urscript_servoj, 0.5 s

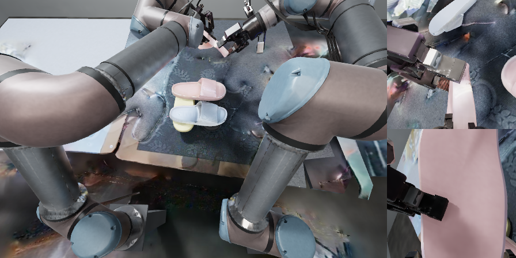R joints 77 -58 63 -65 -43 125, 672 -104 300, -17 79 -60, 42 -49 -77, 88. L joints 66 -61 73 -131 -125 -63, 705 -60 325, 13 -68 -72, -46 60 -65, 16. Camera 78 3 764, 44 1 -90, 2 -100 0
servoj([1.3380, -1.0121, 1.0953, -1.1408, -0.7498, 2.1767]) # right
rq_move(0) # right
servoj([1.1473, -1.0644, 1.2743, -2.2780, -2.1765, -1.1028]) # left
rq_move(209) # left

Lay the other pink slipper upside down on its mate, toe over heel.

servoj([1.3496, -1.0137, 1.1191, -1.1693, -0.7421, 2.1750]) # right
rq_move(255) # left
